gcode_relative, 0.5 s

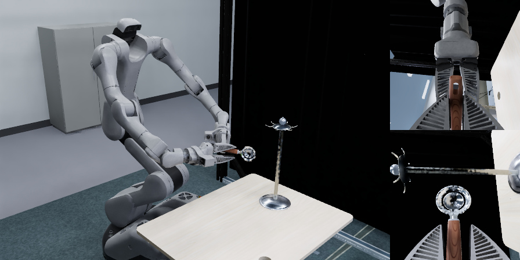R 503 -60 252, 50 86 -12, -5 -10 -99, 43. L 454 -52 257, 51 -86 6, -4 -10 -99, 20. Base. Camera 1266 -1551 970, -51 79 -34, 84 54 0

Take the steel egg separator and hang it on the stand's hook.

T1 G91 G1 X-6.9 Y-12.2 Z3.6 A0.3 B-0.3 C0.1 S55.2
T2 G91 G1 X7.4 Y10.2 Z-3.5 A-0.8 B1.8 C0.7 S0.0
